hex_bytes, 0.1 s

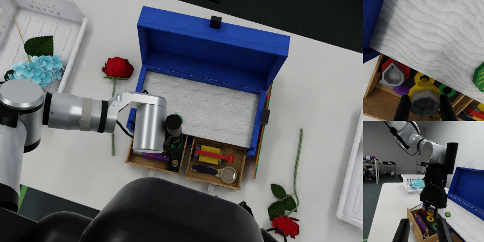R 72 854 -42, -75 -9 65, 66 -12 74, 38. L -65 986 142, 1 100 0, 95 -1 30, 39. Camera 1071, 0 98 19, 100 0 0

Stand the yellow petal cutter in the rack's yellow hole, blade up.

80080080080080080094C800800800800800800FFF
